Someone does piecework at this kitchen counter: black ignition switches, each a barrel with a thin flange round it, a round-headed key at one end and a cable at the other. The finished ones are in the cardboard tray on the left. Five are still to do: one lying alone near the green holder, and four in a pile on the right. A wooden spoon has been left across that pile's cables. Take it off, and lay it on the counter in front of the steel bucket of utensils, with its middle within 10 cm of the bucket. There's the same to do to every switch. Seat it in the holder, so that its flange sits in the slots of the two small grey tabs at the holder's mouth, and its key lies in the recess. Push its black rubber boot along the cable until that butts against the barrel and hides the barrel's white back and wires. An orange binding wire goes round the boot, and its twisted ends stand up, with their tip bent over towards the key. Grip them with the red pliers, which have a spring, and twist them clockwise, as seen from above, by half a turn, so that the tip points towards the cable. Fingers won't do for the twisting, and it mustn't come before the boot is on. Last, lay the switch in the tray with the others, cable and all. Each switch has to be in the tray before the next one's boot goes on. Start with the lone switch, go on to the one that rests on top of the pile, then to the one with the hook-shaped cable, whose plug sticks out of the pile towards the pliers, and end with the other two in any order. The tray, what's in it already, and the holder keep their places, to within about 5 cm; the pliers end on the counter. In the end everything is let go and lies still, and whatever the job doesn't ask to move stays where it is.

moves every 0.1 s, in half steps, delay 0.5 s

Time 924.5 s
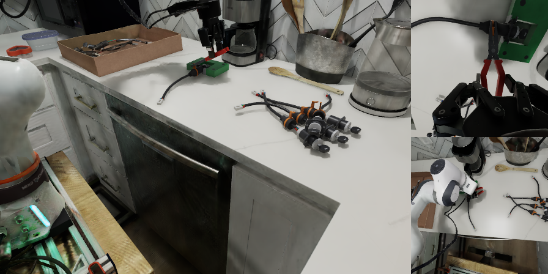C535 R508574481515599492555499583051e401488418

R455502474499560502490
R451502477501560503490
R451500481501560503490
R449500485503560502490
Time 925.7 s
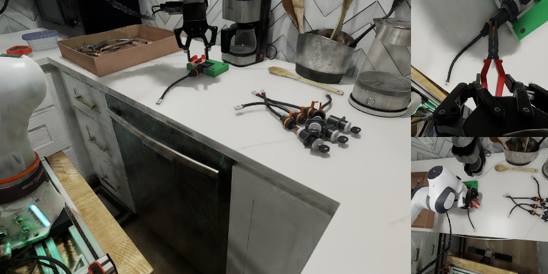C535 R491574470503598482600498507051e392486416

R448498519503562502490
R451498521502558504490
R461496520501544503490
R468496521501538503490
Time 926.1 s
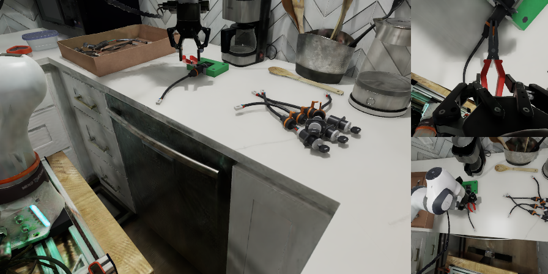C535 R485574470499598482598498482051e390485416

R470496520501536503490
R474496517501530503490e473532531
R476496518501528503490e469538535
R478496519501528503490
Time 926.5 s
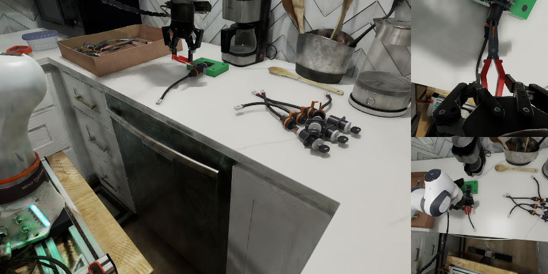C535 R479575472494598484590498456051e387485416

R480496519499522502490
R482496520497522501490e471544539
R482494520499520502490e471546539
R485494519499518502490
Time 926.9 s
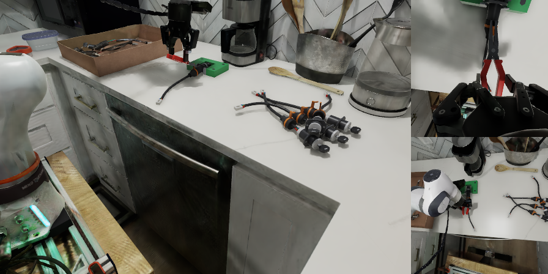C535 R476575473491599486583499444051e385487417

R486494517498514499490
R488494516498512499490e479538529
R490494513500508500490e484534525
R493494512499506502490
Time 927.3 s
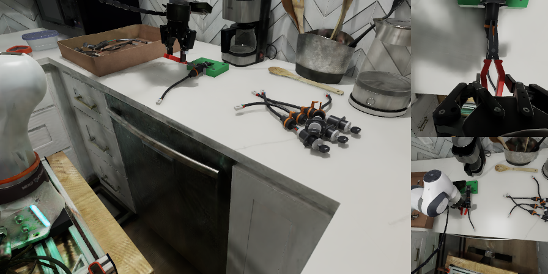C535 R474575474489599487577500436051e382490420

R494494510
R494494510
R494496510
R495498509
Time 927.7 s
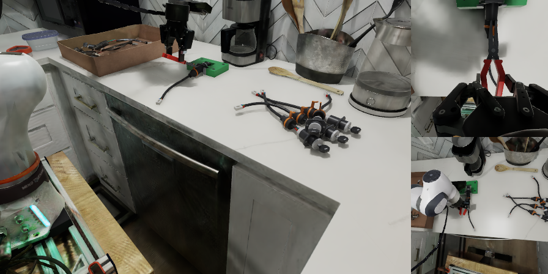C535 R474575475489599487574499433051e380493423

R498500508
R499500506
R500500504
R500500504
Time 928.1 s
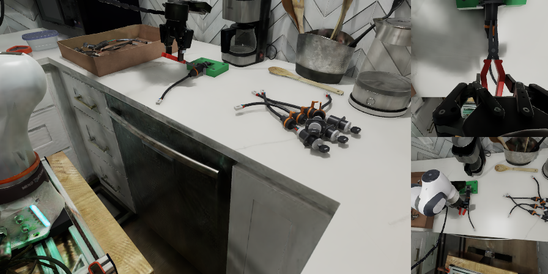C535 R473574475489598486573498432051e379496425

hold
hold
hold
hold
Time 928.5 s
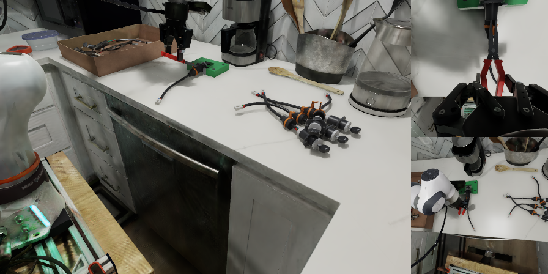C535 R473574476489598486573499431051e379497426

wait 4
R500498500503500499514
R500494500503500499511
R500494500503500499511e491514508
R498494499503500499505e488520514
R493474487
R490456476
R474458485503492490500
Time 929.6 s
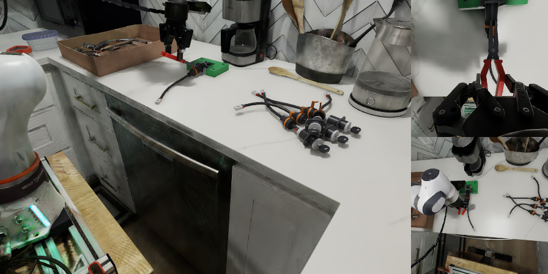C535 R473574476488598486573499431057e379497426

R459468495509488484500e408522487
R443500511517482478500e375534482
R439530523524478470500
R443550528530476464500
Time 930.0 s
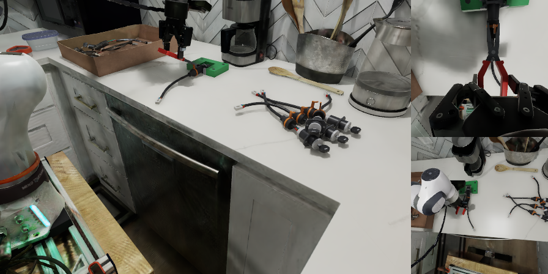C535 R472571476487598489572501430062e377497425

R447556525532476460500
R451554521533476461500
R457548519535478462500
R462548518537478463500
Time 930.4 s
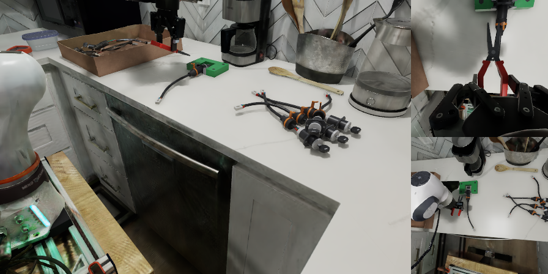C535 R462569482494600499577505437062e365498421

R466548515536480465500
R483536502525484473500
R499542490515490478500
R511548488510494483500
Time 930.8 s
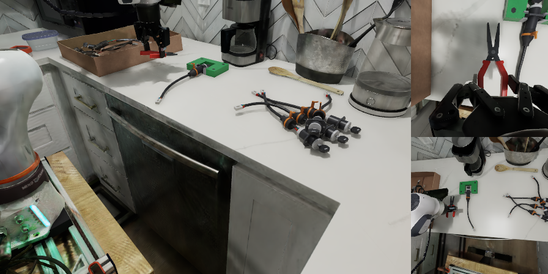C535 R452578490505599515584504446062e350502416

R520548486508496486500
R522544485505498487500
R525534484502498488500
R527526485501498487500
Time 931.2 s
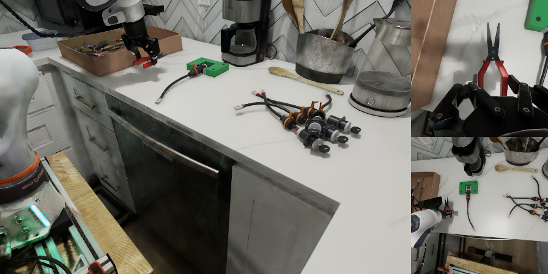C535 R445586494512594531589503454062e339507410

R528512486500498488500
R528502486501500489500e496506500
R527494488501500489521
R525492489501498489521
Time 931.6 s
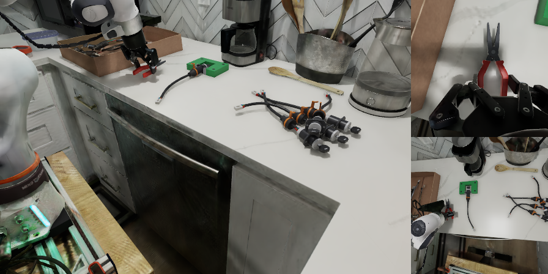C535 R444594494513594533589504454062e338509410

R522492489501498489518
R522492489501498489509
R519472488502500492500
R511450488
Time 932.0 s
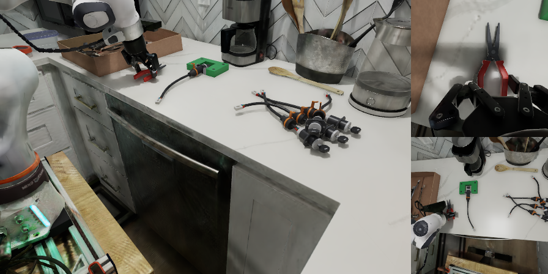C535 R444596494514594532589503454065e338510411

R528422491496502500500
R543404490486506504500
R562424492480510512467
R578450496475516516467e589468557
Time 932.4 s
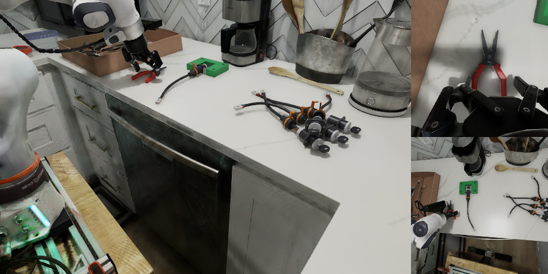C535 R447595494517593533589500455084e338509411

R586474498476518518470
R590484500475518520480
R586488503476518523489
R579490506476518523500
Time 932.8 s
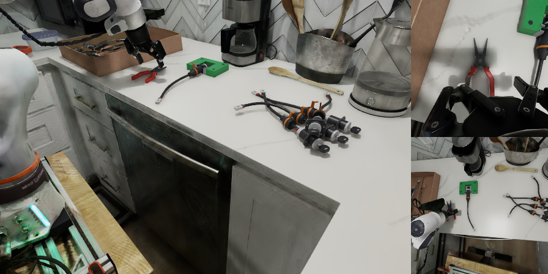C535 R453584493518593531589498454080e341508413

R571488508477518521500
R558488507480516519500
R544488507481514517500
R531488506483512513500
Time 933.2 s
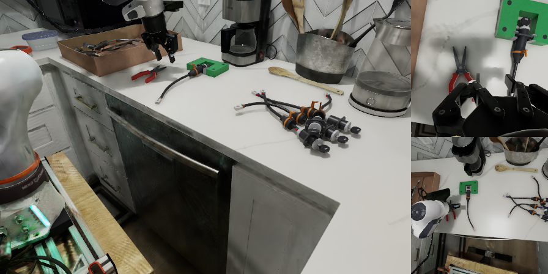C535 R468581491515597519585497447050e354507422

R520490505486510513500
R507490504488508509500
R502492501490508510500
R501492498490508510500
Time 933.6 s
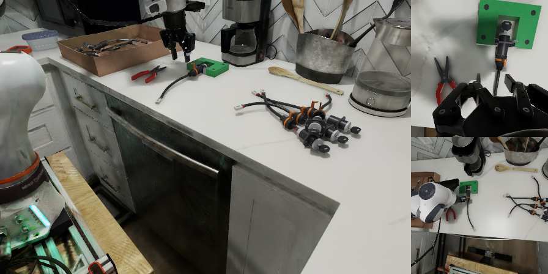C535 R480581491508599510582499442050e368507430

R502494497490508510500e534506510
R506494494490508510500e535508511
R510494494488510509500
R510498494487510507500
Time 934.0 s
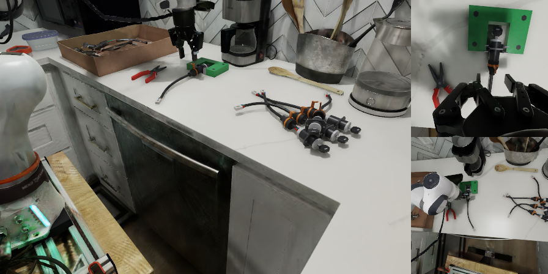C535 R485580492506600506580499440050e376507432

R505502496488508505500
R498504495489508503500
R494506494489506503500
R492506493489506503500
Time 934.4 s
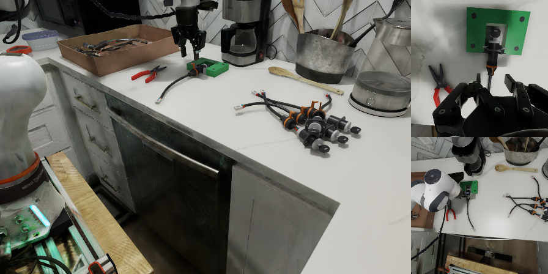C535 R487579492503600505580501440050e380508433

R493506492489506503500
R496504491490506501500
R499502493493504501500
hold
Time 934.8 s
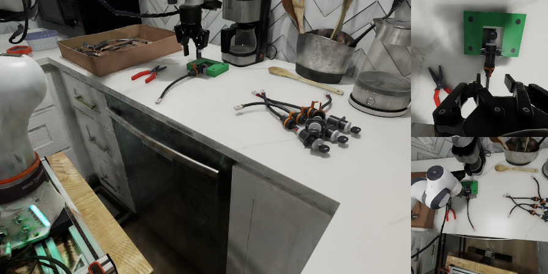C535 R488579493501600504579501439050e382508434

hold
hold
hold
hold
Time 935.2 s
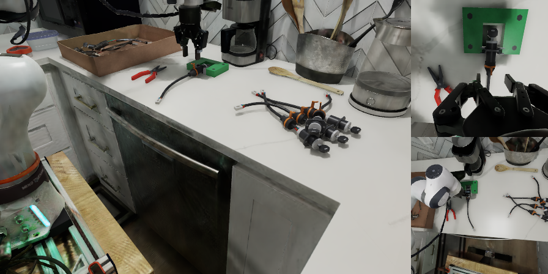C535 R487579492501600500578500437050e383509434

hold
R503516506
R509532512502502501500
R512548516
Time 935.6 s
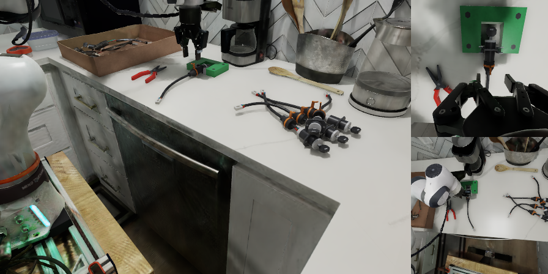C535 R487580492500600499577499437050e384510435

R517556519
R519558520505502496500
R517558519505502496500
R513554517505502496500
R511552513505502496500
R511536513507502495500e491528511
R510522510507502495500e491522508
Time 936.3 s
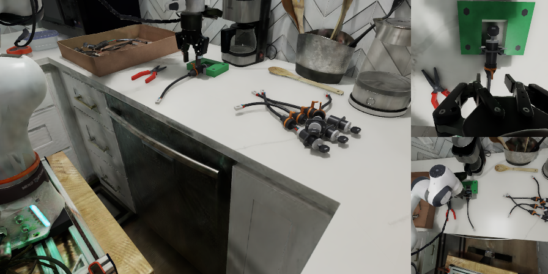C535 R488587492498600497577499436050e385512436

R511510509507502495500
R510502506507502495500
R510500506507502495500
R510498506507502495500
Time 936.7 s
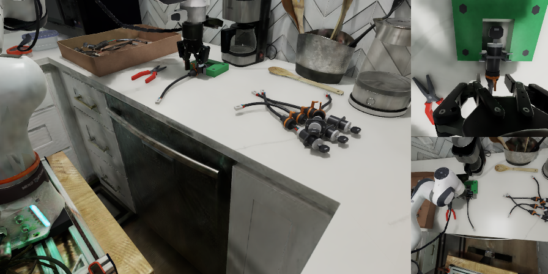C535 R488594493498600497577499436050e386515437

R509500500505500496460
R505500498502500497460
R501502498501498498460
R498502499501498498463
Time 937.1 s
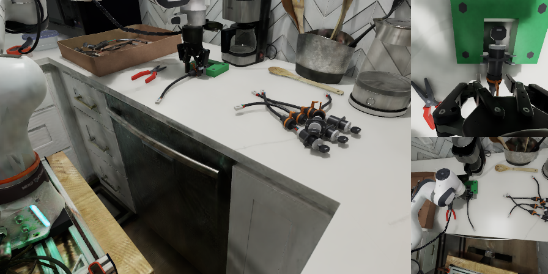C535 R488595494499600498576499436050e386516438

R497500498500496500469
R497500498500496500469
R498500499500498500469
hold
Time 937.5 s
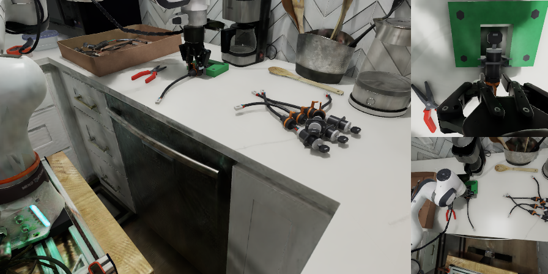C535 R490595494500600500575500434031e385517438

hold
hold
hold
R502478501
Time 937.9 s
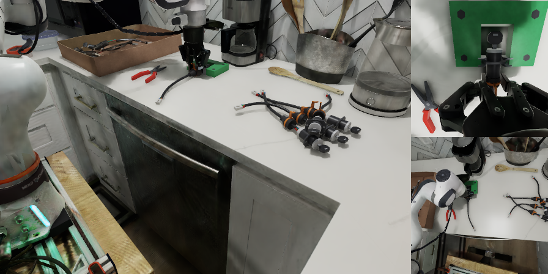C535 R489595494501600500576499435031e385517438

R502456504
R502430504
R501408507
R498376508498498503490
R495350509498496503490
R474354510497482505490
R456368512499470506490
